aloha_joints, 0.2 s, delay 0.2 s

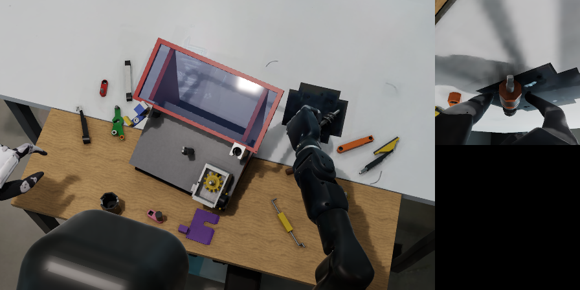R joints -60 -22 60 46 -77 -5 9, 647 -165 15, 54 -35 -76, 56 83 1, 37, tips 2 87 169, 1 143 182, -12 97 120, -32 101 120, -51 103 119. L joints 16 99 -31 -43 -10 13 59, 311 325 215, 53 -51 -68, 81 8 58, 34, tips -13 107 156, -14 163 161, 5 116 106, 20 117 104, 41 119 105. Camera -16 -147 1315, 39 13 -91, 31 -95 0
[0.273, 1.735, -0.548, -0.758, -0.174, 0.219, 1.031, 0.38, -0.013, 0.107, 0.156, -0.014, 0.163, 0.161, 0.005, 0.116, 0.106, 0.020, 0.117, 0.104, 0.041, 0.119, 0.105, -1.040, -0.391, 1.043, 0.795, -1.335, -0.094, 0.155, 0.42, 0.002, 0.087, 0.169, 0.001, 0.143, 0.182, -0.012, 0.097, 0.120, -0.032, 0.101, 0.120, -0.051, 0.103, 0.119]

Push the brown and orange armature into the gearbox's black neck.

[0.273, 1.735, -0.548, -0.758, -0.174, 0.219, 1.031, 0.45, -0.013, 0.107, 0.156, -0.014, 0.163, 0.161, 0.005, 0.116, 0.106, 0.020, 0.117, 0.104, 0.041, 0.119, 0.105, -1.043, -0.379, 1.048, 0.829, -1.339, -0.097, 0.125, 0.27, 0.002, 0.089, 0.168, 0.001, 0.138, 0.181, -0.012, 0.097, 0.120, -0.032, 0.101, 0.120, -0.051, 0.103, 0.119]
